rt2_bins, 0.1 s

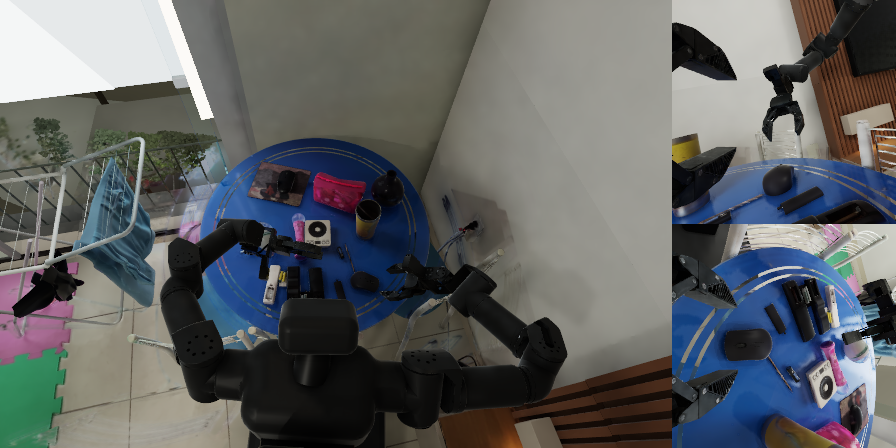R 399 -193 95, 17 68 -71, 97 -25 -1, 81. L 442 26 174, -11 -99 -1, 26 -2 -97, 86. Camera -129 -42 1389, 49 2 -87, 9 -100 2

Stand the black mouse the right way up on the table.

0 126 127 131 128 128 128 61 128 128 128 128 128 128 52
